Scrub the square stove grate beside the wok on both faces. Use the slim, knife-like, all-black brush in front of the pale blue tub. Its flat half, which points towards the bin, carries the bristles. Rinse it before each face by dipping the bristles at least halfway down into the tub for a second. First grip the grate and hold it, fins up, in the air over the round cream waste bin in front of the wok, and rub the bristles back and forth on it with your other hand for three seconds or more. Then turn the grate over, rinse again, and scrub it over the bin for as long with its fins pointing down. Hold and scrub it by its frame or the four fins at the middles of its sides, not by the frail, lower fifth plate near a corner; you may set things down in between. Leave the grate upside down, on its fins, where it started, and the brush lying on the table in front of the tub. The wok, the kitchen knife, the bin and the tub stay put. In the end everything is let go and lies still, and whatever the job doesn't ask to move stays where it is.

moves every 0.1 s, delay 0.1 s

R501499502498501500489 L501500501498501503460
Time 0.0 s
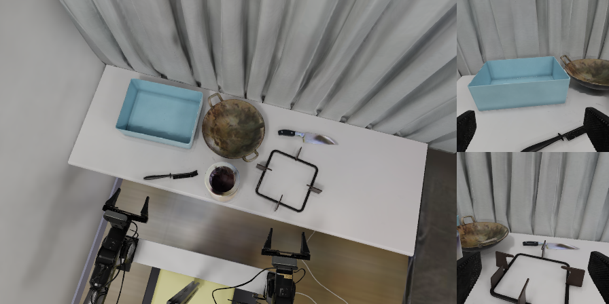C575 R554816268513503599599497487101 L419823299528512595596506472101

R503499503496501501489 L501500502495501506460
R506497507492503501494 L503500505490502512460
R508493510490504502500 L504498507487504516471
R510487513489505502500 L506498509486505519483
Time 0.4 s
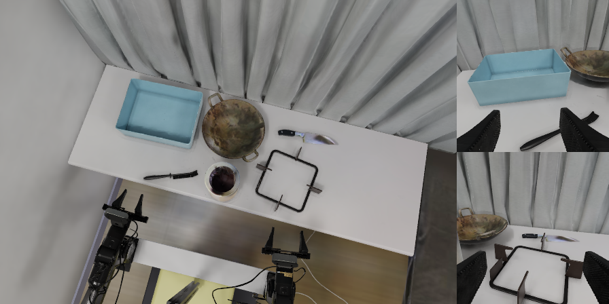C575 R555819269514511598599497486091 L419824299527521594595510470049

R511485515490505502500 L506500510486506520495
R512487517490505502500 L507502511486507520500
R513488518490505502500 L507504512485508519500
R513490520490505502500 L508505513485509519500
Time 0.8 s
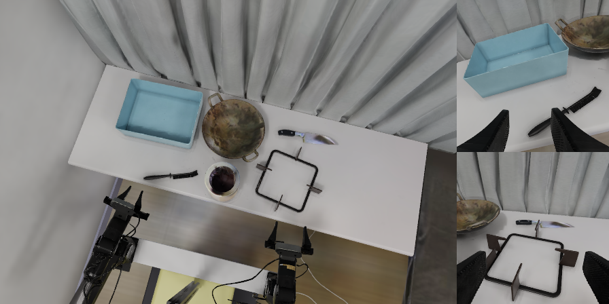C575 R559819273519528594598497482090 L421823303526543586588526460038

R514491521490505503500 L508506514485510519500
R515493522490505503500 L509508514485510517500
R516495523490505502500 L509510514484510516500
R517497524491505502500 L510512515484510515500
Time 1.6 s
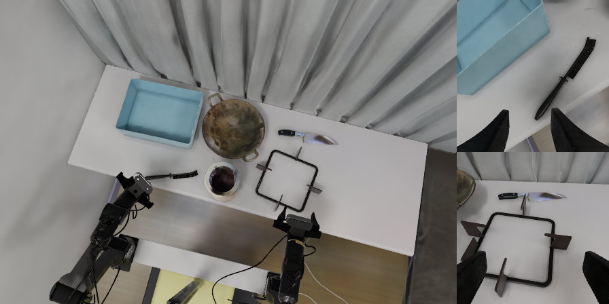C575 R567824285524554581596498473091 L426829313521576562563538432038

R521507525491505503500 L512521510483513513500
R521509525491504503500 L512523509483514513500
R522512524491505503500 L512524508482514512500
R522513523491504503500 L511526506482515512500
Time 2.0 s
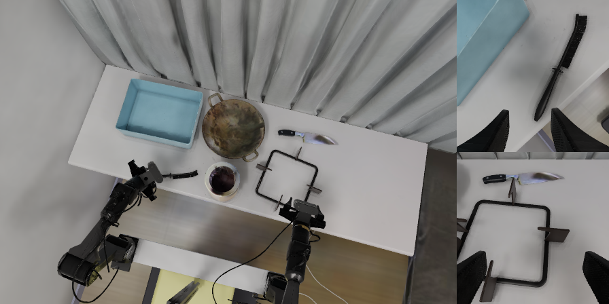C575 R573832293524567570595498469091 L430837319516588544546533418038

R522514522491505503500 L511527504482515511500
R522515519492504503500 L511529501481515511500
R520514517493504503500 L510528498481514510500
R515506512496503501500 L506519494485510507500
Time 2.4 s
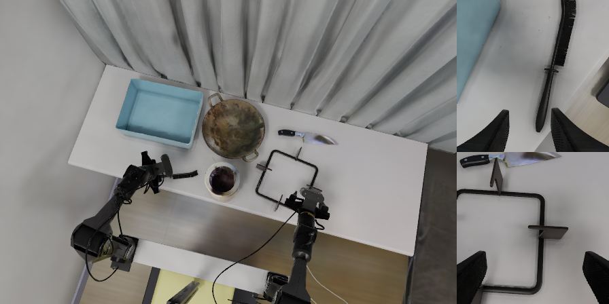C575 R579841299524577560593499465091 L434847325510596526527523406038

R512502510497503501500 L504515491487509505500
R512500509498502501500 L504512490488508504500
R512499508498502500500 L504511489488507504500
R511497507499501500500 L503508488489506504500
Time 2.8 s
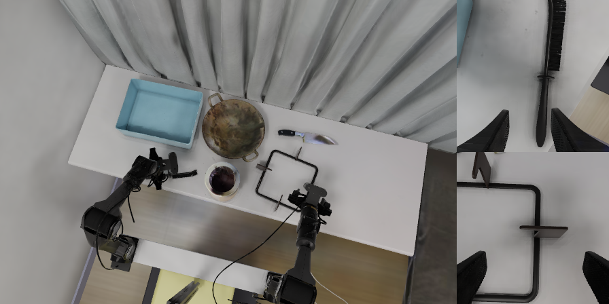C575 R583848301523581553593499462091 L436854327507599515516514402038

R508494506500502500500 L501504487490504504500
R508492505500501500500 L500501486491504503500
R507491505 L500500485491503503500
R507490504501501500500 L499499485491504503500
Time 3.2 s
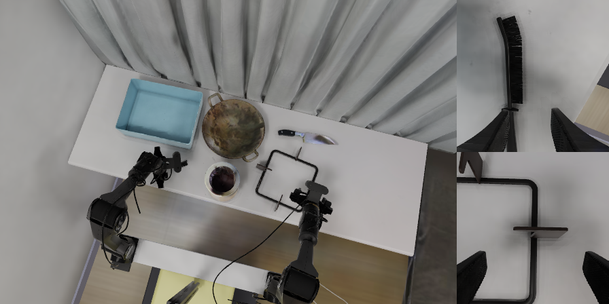C575 R585852303522584550592499461090 L438859329504599510510509401038

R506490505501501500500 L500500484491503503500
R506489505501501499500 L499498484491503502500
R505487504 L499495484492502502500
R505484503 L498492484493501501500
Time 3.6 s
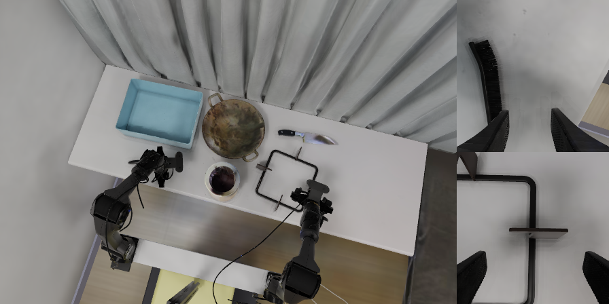C575 R585854303521585548592499461090 L438861329503600506506506400038

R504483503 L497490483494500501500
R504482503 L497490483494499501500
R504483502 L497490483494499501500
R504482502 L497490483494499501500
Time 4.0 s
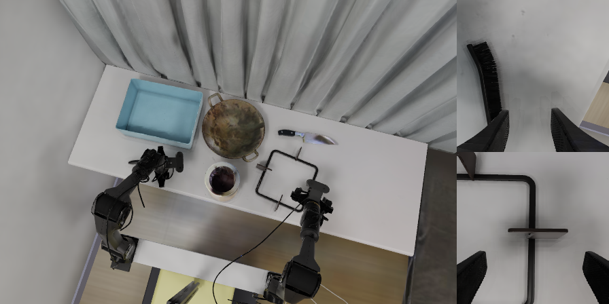C575 R585854303522585548592499461090 L438862329503600505505505400038

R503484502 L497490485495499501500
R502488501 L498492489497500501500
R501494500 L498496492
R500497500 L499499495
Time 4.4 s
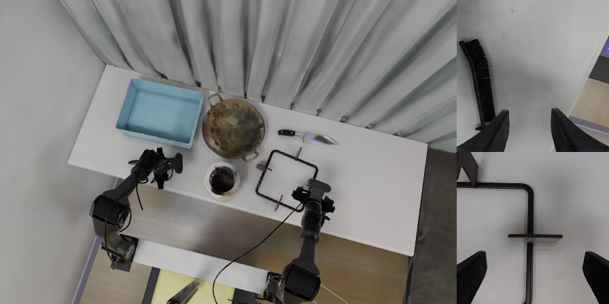C575 R586851304523584549592499460090 L438859326503600502505502400038

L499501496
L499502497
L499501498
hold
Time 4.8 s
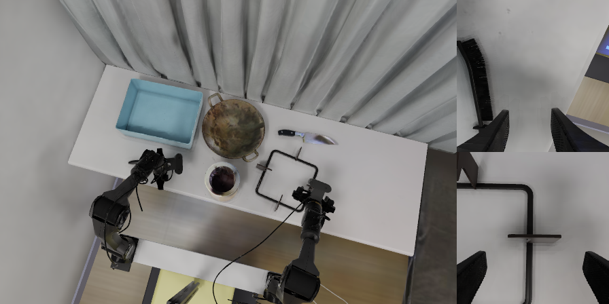C575 R586850304523584550592499460090 L438859325502600501505501400038

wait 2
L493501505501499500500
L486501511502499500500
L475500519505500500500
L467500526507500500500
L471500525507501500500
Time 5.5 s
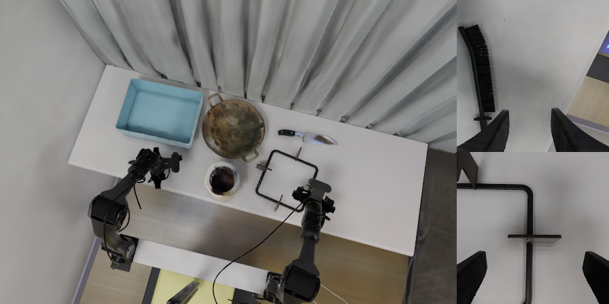C575 R586850304523584550592499460090 L432859328502600502508502400038

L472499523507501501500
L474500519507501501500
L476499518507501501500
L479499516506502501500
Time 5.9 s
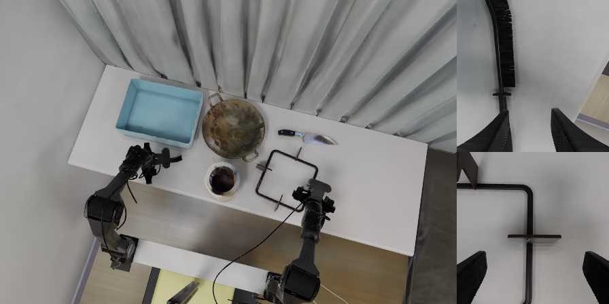C575 R586850304523584550592499460090 L425859332502600507508506401038

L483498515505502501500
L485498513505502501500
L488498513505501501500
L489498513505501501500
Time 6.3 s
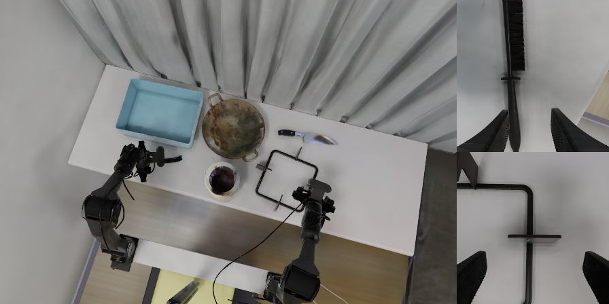C575 R586850304523584550592499460090 L419859335501600509508509401038

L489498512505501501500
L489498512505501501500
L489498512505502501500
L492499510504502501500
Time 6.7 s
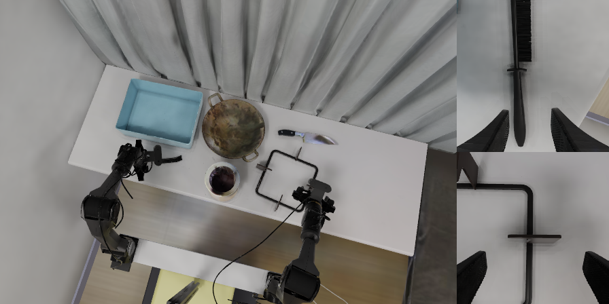C575 R586850304523584550592499460090 L417859336501599511508510401038

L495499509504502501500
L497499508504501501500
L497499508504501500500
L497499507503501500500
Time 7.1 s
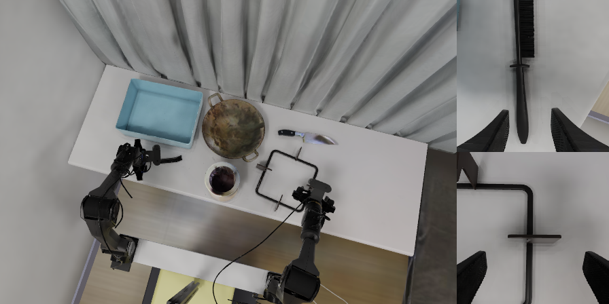C575 R586850304523584550592499460090 L416859336501599511507511401038

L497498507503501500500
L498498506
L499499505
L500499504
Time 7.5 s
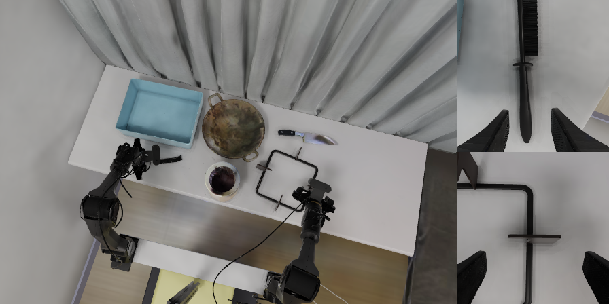C575 R586850304523584550592499460090 L416859337501599513507513401038

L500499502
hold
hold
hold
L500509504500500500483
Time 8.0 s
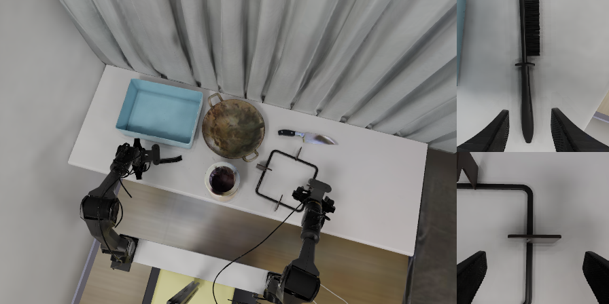C575 R586850304523584550592499460090 L416859338501599513507513401038

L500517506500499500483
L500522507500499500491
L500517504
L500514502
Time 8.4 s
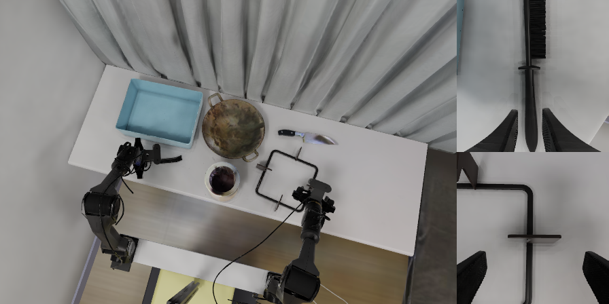C575 R586850304523584550592499460090 L416863340501599514506514401022

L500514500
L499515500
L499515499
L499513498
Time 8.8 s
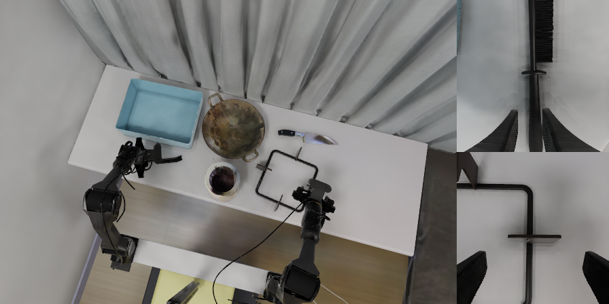C575 R586850304523584550592499460090 L416866341501599515506515401022

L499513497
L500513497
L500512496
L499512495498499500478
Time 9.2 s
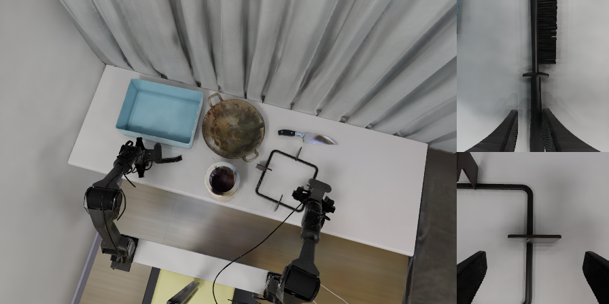C575 R586850304523584550592499460090 L416868342501599516506516401022

L500512495498499500478
L499511495498499500491
L499512493497499501500
L499512493497499501500
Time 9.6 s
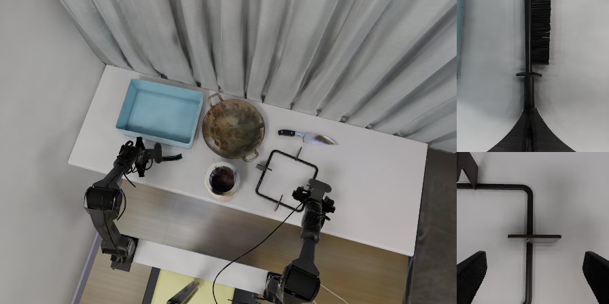C575 R586850304523584550592499460090 L416868343501599517506517402000

L499511493497499500500
L500511493497499500500
L499512492497499500500
L499511492497499500500
L500511492496500500500
L500511492496500500500
L499511492497500501500
L499511492497500501500
L500511492496499500500
L500512492496499500500
L500505491496499500538
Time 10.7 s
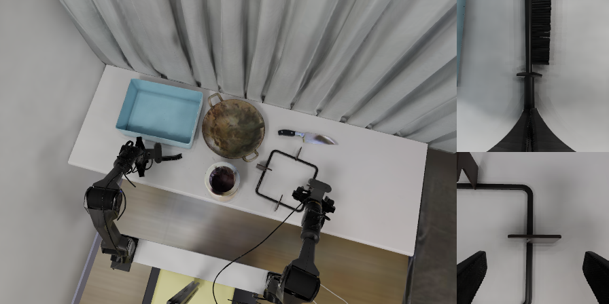C575 R586850304523584550592499460090 L416868343501598518507517402000

L501498490496499500538
L501486488495499500527
L503472487495499500508
L502467490498499500500
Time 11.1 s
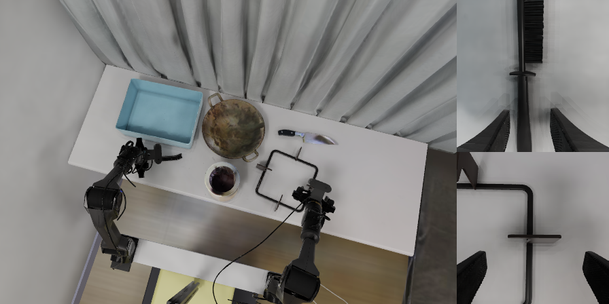C575 R586850304523584550592499460090 L415867341500599514507514401037

L501469494501500500500
L501480496
L501488498
L501494497
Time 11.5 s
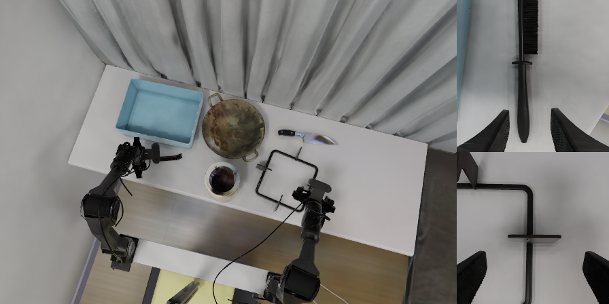C575 R586850304523584550592499460090 L415860340500599515507515401038

L501495497
L501495497
L501495497
L501496498
L501498499
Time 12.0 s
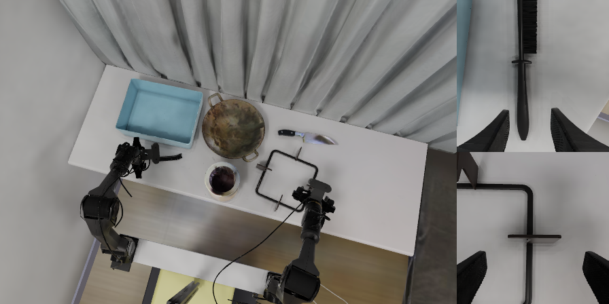C575 R586850304523584550592499460090 L415859339500599514507514401038

hold
hold
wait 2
L490507504500501500483
L480512507500501500483
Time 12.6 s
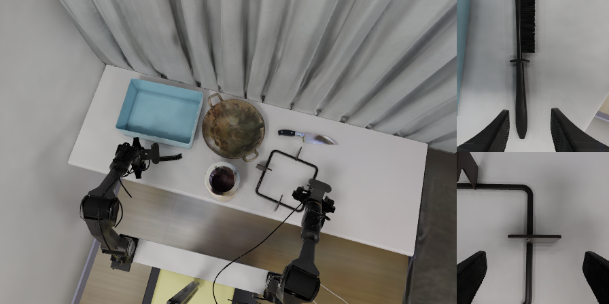C575 R586850304523584550592499460090 L415859339500599514507514401034

L475516509500502500491
L480514508
L487516508
L491517508
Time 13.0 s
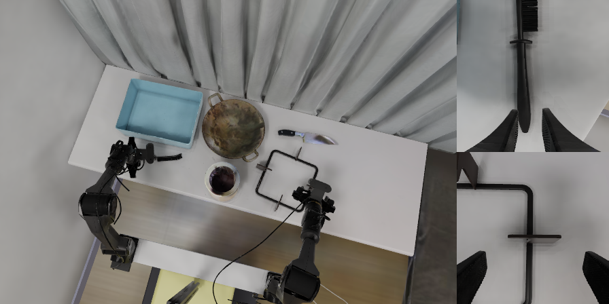C575 R586850304523584550592499460090 L409862340500599513505513401022

L492518507
L493516506
L494514505
L495511504
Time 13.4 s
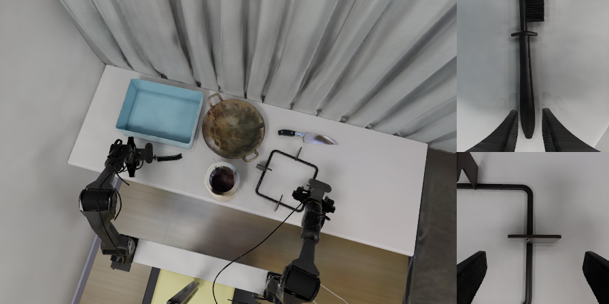C575 R586850304523584550592499460090 L407866342500599513505513401022

L496511503
L497512503
L497513503
L498510502
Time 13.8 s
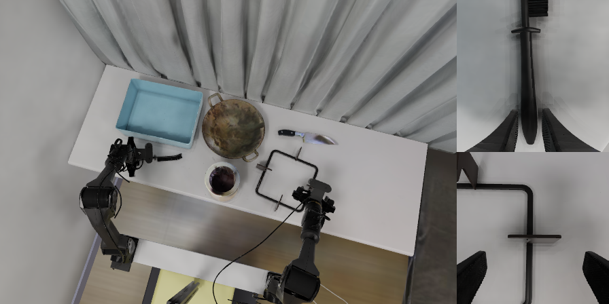C575 R586850304523584550592499460090 L406869342500599514504514401022

L498508502501500500478
L498506501500500500478
L498506500500500500486
L498506500500500500486
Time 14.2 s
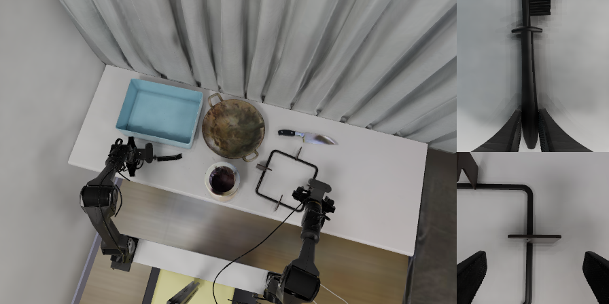C575 R586850304523584550592499460090 L406869343501599514504514401015

L498506500500500500486
L498505500
L498505499
L498505499
L499505498
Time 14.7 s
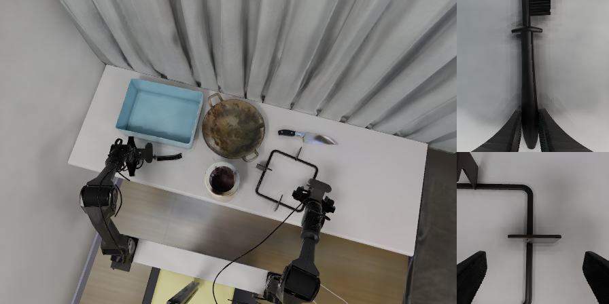C575 R586850304523584550592499460090 L406869343501599515504515401015

L499504498
L499504497
L499504497
L499504497
L499504497
L499504497
L499504497
L502499494
L506494490
L515491480
L522489470
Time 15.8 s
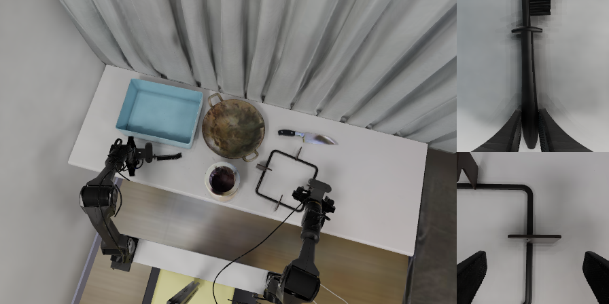C575 R586850304523584550592499460090 L407869342501599515505515401015

L529490465499499500490
L528491469
L521491481
L517493485
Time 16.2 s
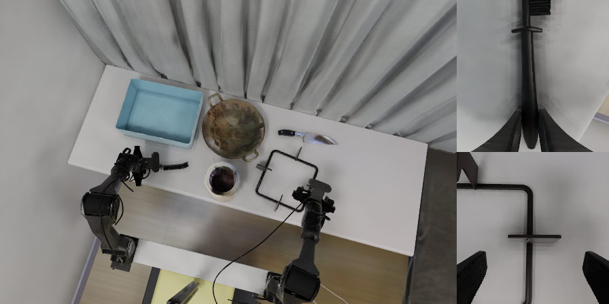C575 R586850304523584550592499460090 L414869332501599512506512401015

L515495487
L515496487
L513497489
L511496492
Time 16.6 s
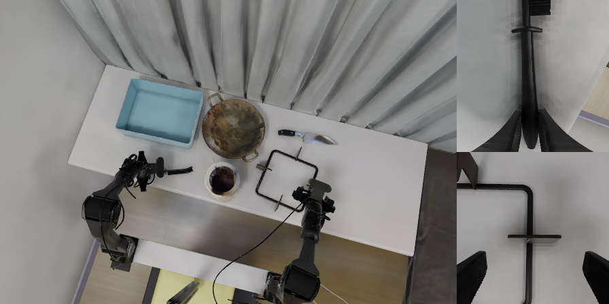C575 R586850304523584550592499460090 L419869327500599513506513401015

L509497494
L507499495
L507501495
L507502493
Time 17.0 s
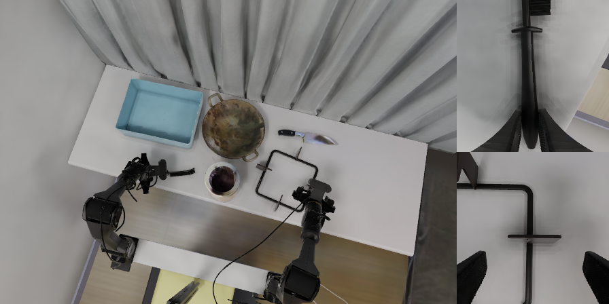C575 R586850304523584550592499460090 L421869326500599514507514401015

L507503492
L506503492
L504503492
L503503492
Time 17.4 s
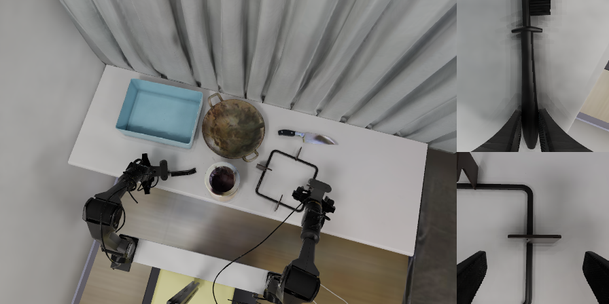C575 R586850304523584550592499460090 L422870326501599517507517402015

L503503492
L503503492
L503503492497501500490
L502503493
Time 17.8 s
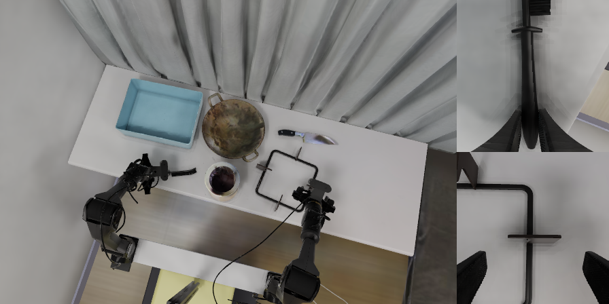C575 R586850304523584550592499460090 L422870326501599517507517402015

L501503493
L501502493
L501502494
L500502494
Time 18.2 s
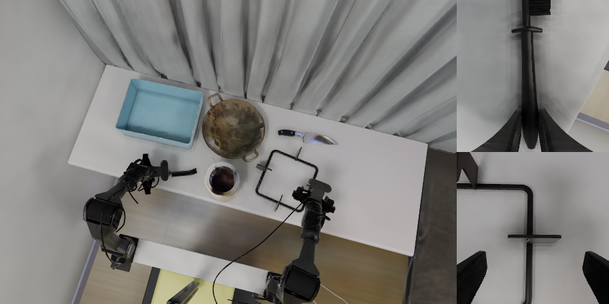C575 R586850304523584550592499460090 L423870326501599517506517402015

L500502494
L500502494
L500502495
L500502495
L500502495
L499502495
L500502495
L500502496
L499502496
L499502496
L499502496
L499502496
L499502496498500500524
L499502496499500500524
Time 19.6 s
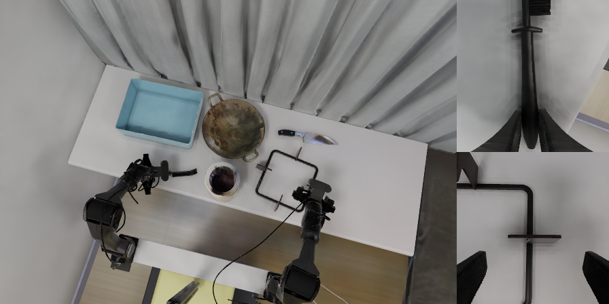C575 R586850304523584550592499460090 L423870325501599517506517402020

L499502496499500500518
L498503495
L498503495
L498503495
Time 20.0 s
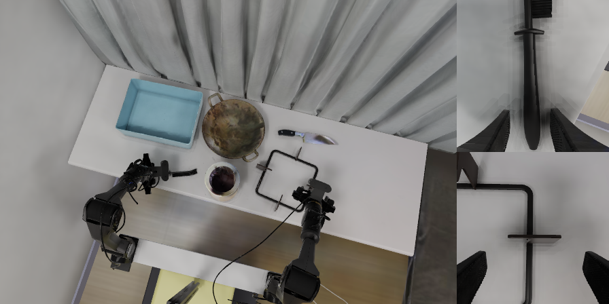C575 R586850304523584550592499460090 L423869326502598517505517402037

L498503495
L499491495
L500479494
L517469496493500500500
L535457507492500499500
L536463515495500498500
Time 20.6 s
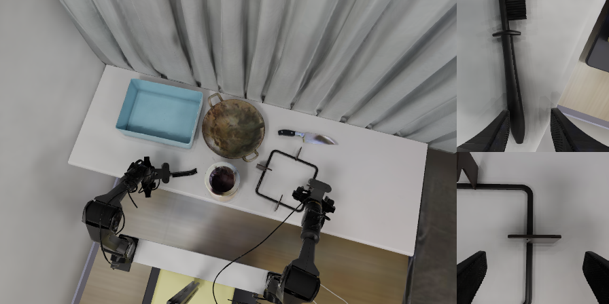C575 R586850304523584550592499460090 L427864321500600506504506400038

L527475514498498498500
L515487510
L511489510501498499500
L510489511501499499500
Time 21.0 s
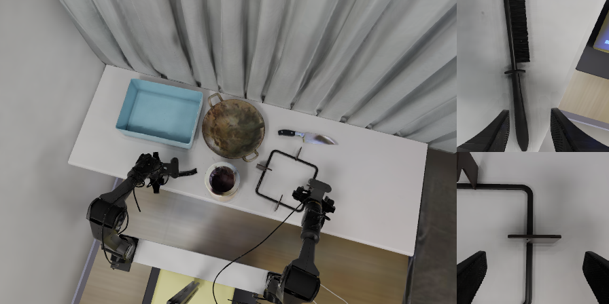C575 R586850304523584550592499460090 L434861322501600501505501400038

L511488513
L511488513502499498500
L508488512503499498500
L505488512503499499500
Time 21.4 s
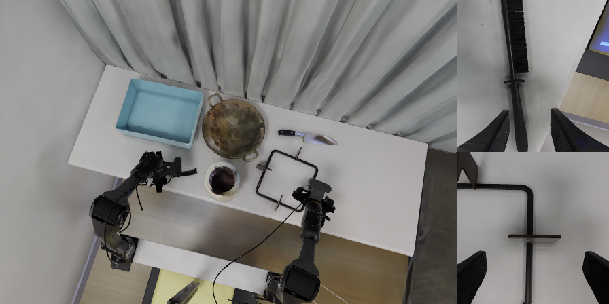C575 R586850304523584550592499460090 L437861322501600498505498400038

L503488512504499499500
L502488512504499499500
L502488512504499499500
L502488512504499499500
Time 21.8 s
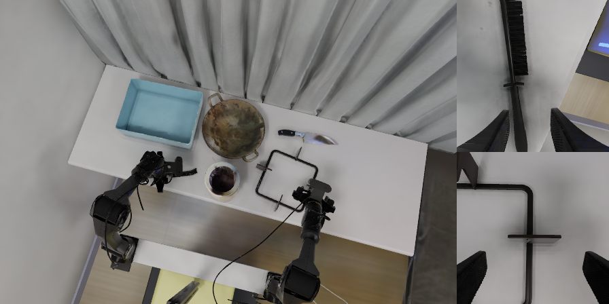C575 R586850304523584550592499460090 L437861323501600497505497400038

L501490510504499499500
L500493506503499499500
L499495504
L499496503
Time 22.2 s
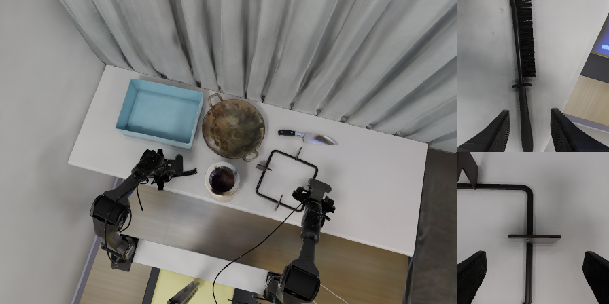C575 R586850304523584550592499460090 L438859324502600499505499400038

L500497502
L499499501
hold
hold
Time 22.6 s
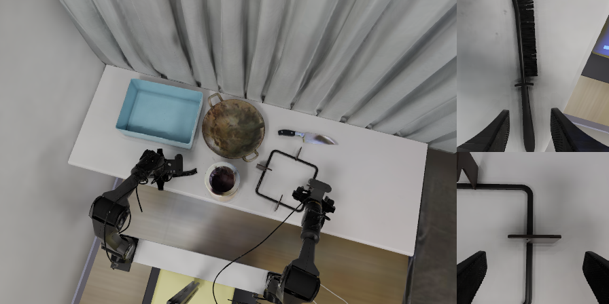C575 R586850304523584550592499460090 L438858325502600500505500400038

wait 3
R503509506 L498511502500498500500
R505516511501500501500 L496519504500497500500
R506520514 L495525504500496500500
R504515510 L496521502
R505512508 L498519500
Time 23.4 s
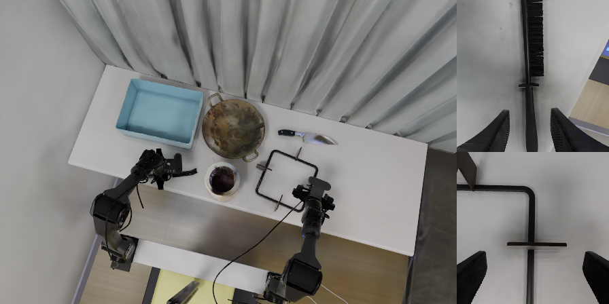C575 R587854307522584550592499461090 L437862326502600501508501400038

R505511507 L499517499
R505512507 L499518499
R504511506 L499517498
R504509506 L499516498
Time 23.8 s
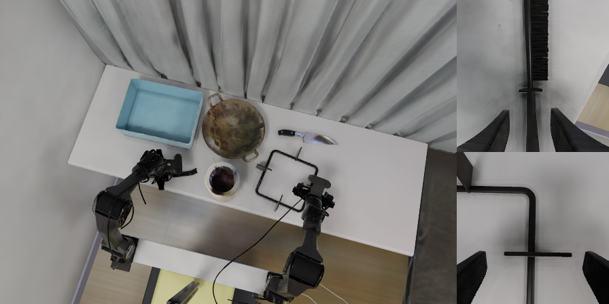C575 R588858309522584550592499461090 L437866326502600501509501400038

R503506504 L499512498
R503506504 L499512498
R503506504 L499512498
R503506504 L499512498
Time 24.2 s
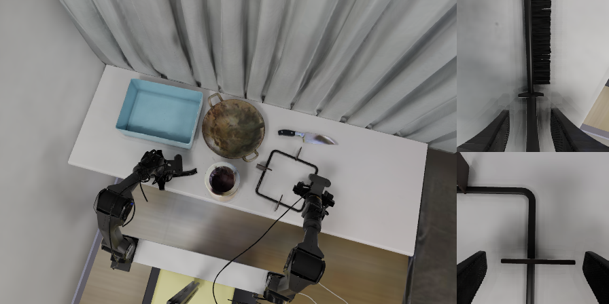C575 R589860311522584550592499461090 L437869326502600501509501400038

R502504502501501500460 L499510498499499500462
R502503501501501500460 L499508498499499500462
R501502501500501500460 L499507498499499500477
R500502500500500500460 L500506497499500501490
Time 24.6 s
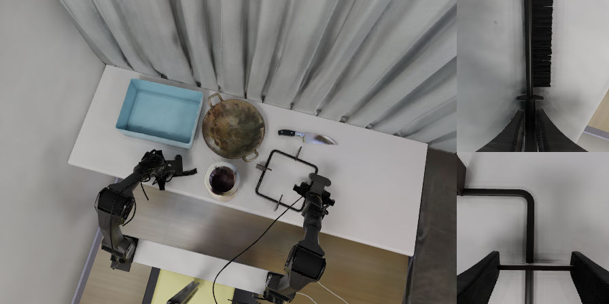C575 R589861312522583551592499461066 L436870327502600501509501400011

R500502500500501501460 L500506497499500501490
R500502500500500500460 L500506497499499500490
L499506497
L499506498
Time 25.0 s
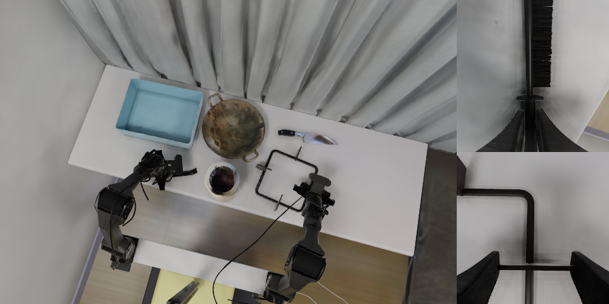C575 R589861312522583551592499461066 L436870327502600501510501401011

L500505498
L500505498
L500505498
L500505498
